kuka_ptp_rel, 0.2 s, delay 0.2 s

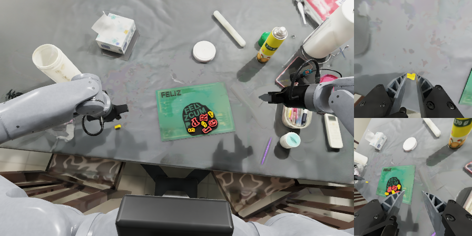R joints 4 -3 -25 -104 98 44 13, 390 -286 161, 31 49 -82, 29 -87 -41, 37. L joints 12 -24 21 -110 -152 20 60, 310 251 42, 0 0 -100, 31 -95 0, 19. Camera 103 0 825, 28 2 -96, 5 -100 0

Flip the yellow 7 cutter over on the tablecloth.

R: GRIP(37.1)
L: PTP_REL {A1 0.66, A2 -0.43, A3 0.30, A4 0.54, A5 0.88, A6 -0.22, A7 -0.88}
L: GRIP(2.5)
